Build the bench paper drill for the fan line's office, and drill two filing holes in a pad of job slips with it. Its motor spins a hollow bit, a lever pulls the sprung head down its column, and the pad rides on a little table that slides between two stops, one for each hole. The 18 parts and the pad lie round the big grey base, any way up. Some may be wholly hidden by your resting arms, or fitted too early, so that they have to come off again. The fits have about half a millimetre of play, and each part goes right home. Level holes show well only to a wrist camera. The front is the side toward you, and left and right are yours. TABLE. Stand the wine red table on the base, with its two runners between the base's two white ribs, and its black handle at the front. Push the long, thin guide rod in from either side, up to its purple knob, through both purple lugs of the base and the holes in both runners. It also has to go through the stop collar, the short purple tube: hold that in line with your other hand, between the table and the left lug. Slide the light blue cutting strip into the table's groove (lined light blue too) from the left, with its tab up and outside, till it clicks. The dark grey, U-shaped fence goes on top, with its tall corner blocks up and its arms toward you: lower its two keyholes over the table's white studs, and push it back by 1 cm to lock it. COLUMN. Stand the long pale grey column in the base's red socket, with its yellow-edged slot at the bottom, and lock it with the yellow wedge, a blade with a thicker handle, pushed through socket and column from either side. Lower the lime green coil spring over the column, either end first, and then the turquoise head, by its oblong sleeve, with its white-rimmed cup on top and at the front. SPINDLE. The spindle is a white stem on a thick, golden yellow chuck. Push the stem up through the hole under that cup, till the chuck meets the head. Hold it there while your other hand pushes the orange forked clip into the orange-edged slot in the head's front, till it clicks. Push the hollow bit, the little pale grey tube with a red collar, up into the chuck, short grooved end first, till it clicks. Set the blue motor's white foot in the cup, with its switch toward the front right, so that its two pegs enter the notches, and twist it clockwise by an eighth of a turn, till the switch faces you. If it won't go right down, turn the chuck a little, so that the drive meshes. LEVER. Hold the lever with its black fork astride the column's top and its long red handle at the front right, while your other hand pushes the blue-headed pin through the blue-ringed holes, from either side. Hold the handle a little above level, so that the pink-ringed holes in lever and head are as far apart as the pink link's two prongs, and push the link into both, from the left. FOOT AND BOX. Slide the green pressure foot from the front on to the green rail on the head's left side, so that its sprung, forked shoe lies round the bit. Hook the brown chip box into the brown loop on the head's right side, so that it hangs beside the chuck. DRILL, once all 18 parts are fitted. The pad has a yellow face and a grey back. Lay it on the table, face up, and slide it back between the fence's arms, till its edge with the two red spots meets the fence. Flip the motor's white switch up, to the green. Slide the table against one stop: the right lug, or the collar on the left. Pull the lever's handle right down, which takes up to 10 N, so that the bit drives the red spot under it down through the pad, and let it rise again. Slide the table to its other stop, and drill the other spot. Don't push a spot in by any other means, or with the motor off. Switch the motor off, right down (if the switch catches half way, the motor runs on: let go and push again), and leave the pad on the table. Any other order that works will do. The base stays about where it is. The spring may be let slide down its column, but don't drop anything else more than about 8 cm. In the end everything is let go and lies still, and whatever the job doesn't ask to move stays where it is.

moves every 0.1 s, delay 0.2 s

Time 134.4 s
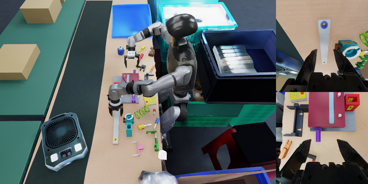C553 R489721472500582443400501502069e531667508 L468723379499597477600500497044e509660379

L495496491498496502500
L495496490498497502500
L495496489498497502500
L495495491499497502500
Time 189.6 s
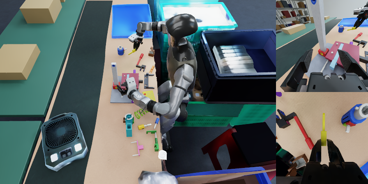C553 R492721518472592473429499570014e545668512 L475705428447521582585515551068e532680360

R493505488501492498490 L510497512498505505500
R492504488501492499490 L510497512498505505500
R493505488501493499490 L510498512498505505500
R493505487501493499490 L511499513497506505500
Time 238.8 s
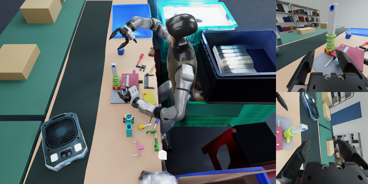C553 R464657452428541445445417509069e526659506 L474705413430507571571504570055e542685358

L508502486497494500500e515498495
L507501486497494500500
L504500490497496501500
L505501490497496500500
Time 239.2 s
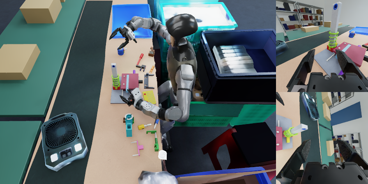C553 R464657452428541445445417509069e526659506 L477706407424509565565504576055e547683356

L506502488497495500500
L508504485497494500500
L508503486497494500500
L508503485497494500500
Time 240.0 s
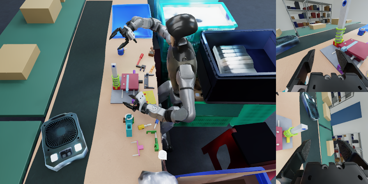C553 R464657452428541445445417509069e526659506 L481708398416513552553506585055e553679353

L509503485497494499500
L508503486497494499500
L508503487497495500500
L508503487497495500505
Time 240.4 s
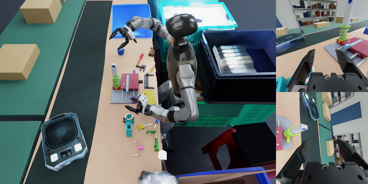C553 R464657452428541445445417509069e526659506 L483709392412515544546507589055e555676353

L508504486496494499505
L508505485496494499500
L509504486497494499500
L509504485497494499500
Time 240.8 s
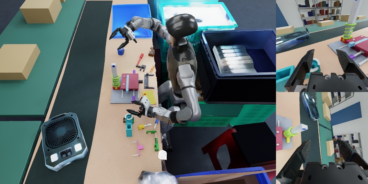C553 R464657452428541445445417509069e526659506 L485710387408517536538509592060e557674352

L508504486496495498500
L508504487496495499500
L508505487497494499500e510498500
L509506486497494498500e510498501
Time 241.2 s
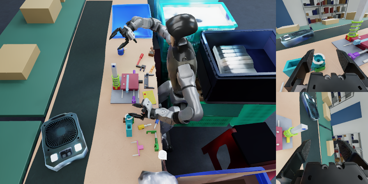C553 R464657452428541445445417509069e526659506 L487710381406518528531511595060e559673352

L508505485496493498500
L508505485496494498500
L507505488497495499500
L507505487497495499500
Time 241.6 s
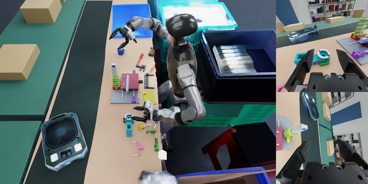C553 R464657452428541445445417509069e526659506 L489711377404520520523512597060e561672352

L508506485496494498500
L509507485496494497500
L508506486496495498500
L507506487496495498500
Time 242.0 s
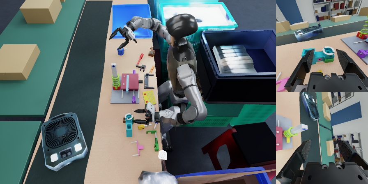C553 R464657452428541445445417509069e526659506 L491712371403521511514514598060e563672352

L507506488497496498500
L507506490497497498500
L506506490497497498500
L505507490497496497500
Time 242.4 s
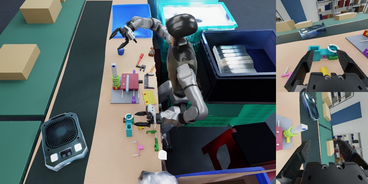C553 R464657452428541445445417509069e526659506 L492713368402521505509515598060e563671352

L505507491497496497500
L505507491497497497500
L505507492498497497500
L505508491498497497500
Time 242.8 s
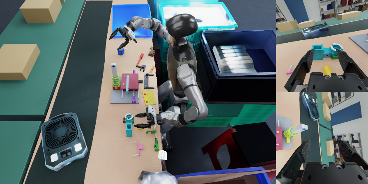C553 R464657452428541445445417509069e526659506 L492713365402521501505517598060e564671352

L505507492498497497500
L505508492498497497500
L505507492498497497500
L505508492498497497500
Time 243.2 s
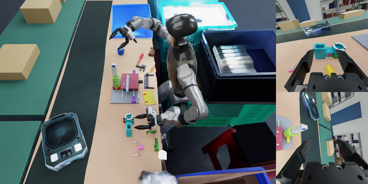C553 R464657452428541445445417509069e526659506 L493713363402522498501517598060e564671352

L505508492498497497500
L505508492497497497500
L505507492497497497500
L505507492498498497500
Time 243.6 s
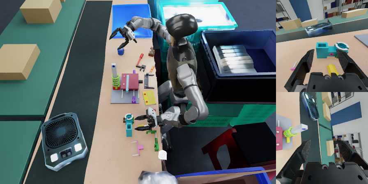C553 R464657452428541445445417509069e526659506 L493714361403522494498518598060e564671352

L505507493498498497500
L505507495498499497500
L505506497
L505505497
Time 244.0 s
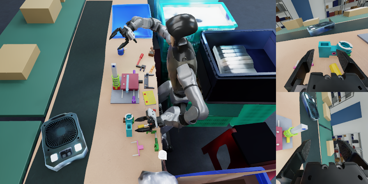C553 R464657452428541445445417509069e526659506 L493715360403523492496519598060e564671352

L505505498
L505505498
L503504499
L502503499
L502502500
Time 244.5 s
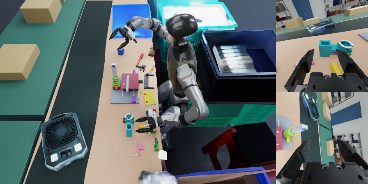C553 R464657452428541445445417509069e526659506 L494715359403524491496520598060e564671352

L501502500
hold
hold
hold
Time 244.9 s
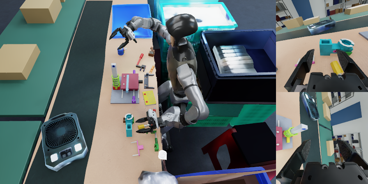C553 R464657452428541445445417509069e526659506 L494716358404525491496520598060e564671352

hold
L494501501
L488503500
L486504499
L489505497
L490505497
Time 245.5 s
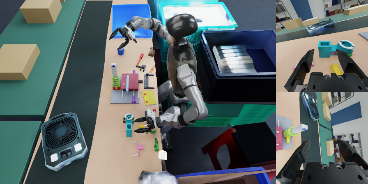C553 R464657452428541445445417509069e526659506 L490716359403524492497521598060e563673352

L489505497
L491504497
L492503497
L492503497
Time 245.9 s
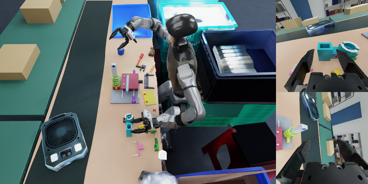C553 R464657452428541445445417509069e526659506 L487718359403524492497521598060e561675353

L491502498
L493502497
L496501498
L499500498
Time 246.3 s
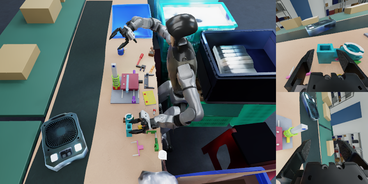C553 R464657452428541445445417509069e526659506 L484718359403525492497521598060e560677353

hold
hold
L499499499501499501460
L499499499501499501460
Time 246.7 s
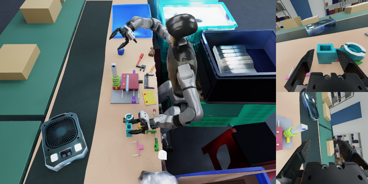C553 R464657452428541445445417509069e526659506 L484719358404525492497521598060e560677353

L499499499501499501460
L499499500501500500460
L499499500500500500460
L499499500500500500460
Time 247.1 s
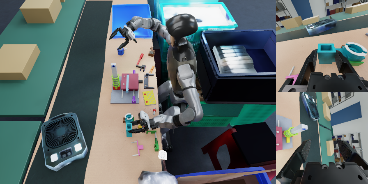C553 R464657452428541445445417509069e526659506 L484719358404525491496520598042e560677353

L504495501
L508491502
L511487502
L510484502
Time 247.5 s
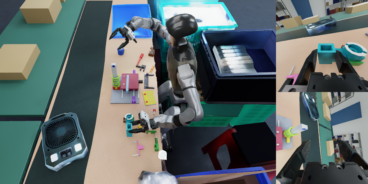C553 R464657452428541445445417509069e526659506 L486719358404527491497521598042e561675353

L504485502501500504490
L499487502502500505490
L496490502501500504490
L497492502501500503490
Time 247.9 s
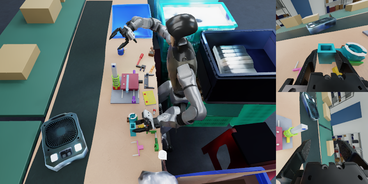C553 R464657452428541445445417509069e526659506 L489717358404528491497521598042e562672352

L497493502501500503490
L497493501500500503490
L498494500
L498495501
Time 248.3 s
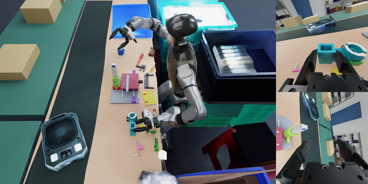C553 R464657452428541445445417509069e526659506 L489716358404527490496521598042e562672352

L499497501
hold
hold
hold
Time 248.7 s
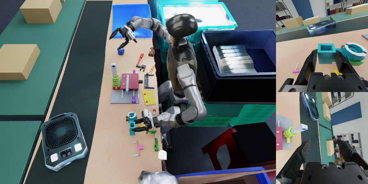C553 R464657452428541445445417509069e526659506 L488715358404525490496520598042e562672352

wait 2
R499502501499499500500 L496495502500502501490
R499503501498499501500 L493491504500504501490
R498503502497499502500 L491488506500505501490
R498502502497498503500 L491488507501504501490
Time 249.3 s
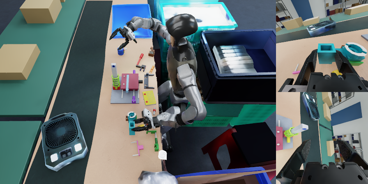C553 R464658453428541444445417509069e526660506 L487713359403524493498522598042e561671351

R498502501497498503500 L491489506500503501490
R497502501497498503500 L490489506500504500490
R497501501497499503500 L492492504500503500490
R497503503497499504500 L491492505501503500490
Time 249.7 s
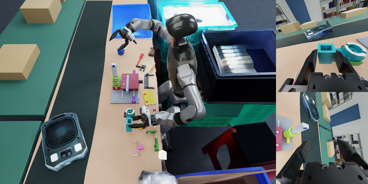C553 R464660453429538441446416511069e528663507 L484709362402522499504523597042e559668351

R497505504497499504500 L490493506501504501490
R497507505496499504500 L489492507500505501490
R497506504496499505500 L488492507500505501490
R497506504496499505500 L488493505499504500490
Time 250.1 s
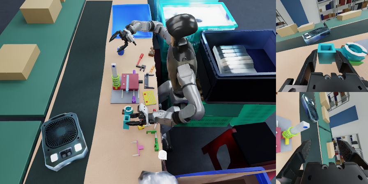C553 R463664454428534439448416514069e530666508 L480705365402520505510522597042e558667351

R497506504496499505500 L488492505499504500490
R497507504496499505500 L488492504499504500490
R498503503498500504500 L492495502
R500504504498500504500 L491495503500503500490
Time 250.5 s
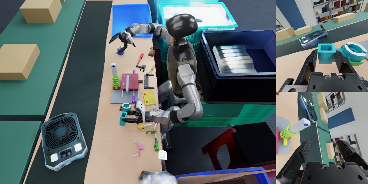C553 R462668456428528437451415518069e532670508 L477702368403520512516524596042e556667350

R501507505498500503500 L490494504500503500490
R502510506497500503500 L487491505500504501490
R502509506497500504500 L487492506500504500490
R503509506496500504500 L487492505500504500490
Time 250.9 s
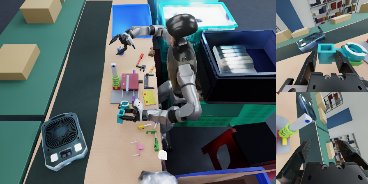C553 R462671458426525437453414521069e535673508 L473700370403519517522525594042e554667350

R503509506496500504500 L487492506500504500490
R503509506497500504500 L487492506500504500490
R502504504498500504500 L491495503
L491495503501502500490
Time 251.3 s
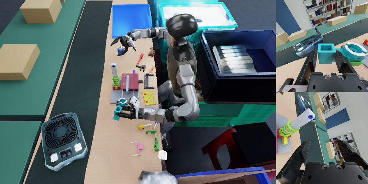C553 R463676461425520437456414525069e538676509 L469697373405519524528527592042e552667351

R500498499 L489493505501503500490
L487490507501504501490
L487491507501504500490
L487492507501505499490
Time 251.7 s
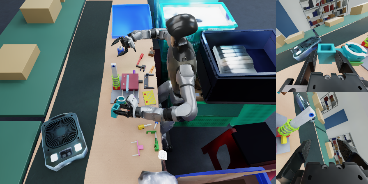C553 R463676462424517437458413526069e540677509 L466695376406519529533528590042e550668351

L487491507501505499490
L488492507501504499490
L492495504
L492495505501503499490
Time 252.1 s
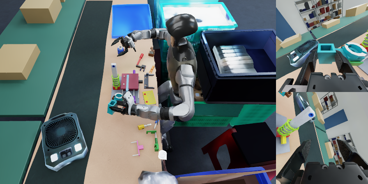C553 R463676462424517437458413526069e539677508 L462692380409519535540528587042e547669351

L490493507501504500490
L488489509502505500490
L488490509501505499490
L489491509501505499490
